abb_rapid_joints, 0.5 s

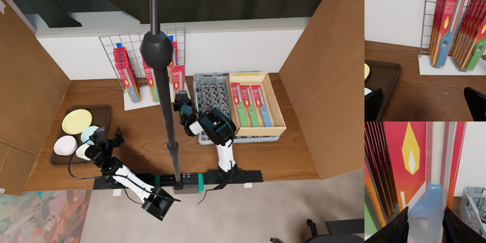R joints 37 112 45 69 26 0, 446 -22 183, 99 17 2, 17 -99 0, 36. L joints 53 20 8 -1 50 2, 223 337 200, 99 6 -13, 7 -99 12, 91. Camera -186 -19 976, 49 -1 -87, -4 -100 -1
T_ROB_R: MoveAbsJ [37.1,112.5,45.1,68.8,26.1,-0.3], vmax, fine, tool0;
T_ROB_R: g_MoveTo 35.8;
T_ROB_L: MoveAbsJ [52.9,19.6,8.0,-1.2,50.4,1.8], vmax, fine, tool0;
T_ROB_L: g_MoveTo 91.0;

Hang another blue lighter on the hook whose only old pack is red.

T_ROB_R: MoveAbsJ [35.6,114.4,47.9,67.8,24.6,-0.2], vmax, fine, tool0;
T_ROB_R: g_MoveTo 0.0;
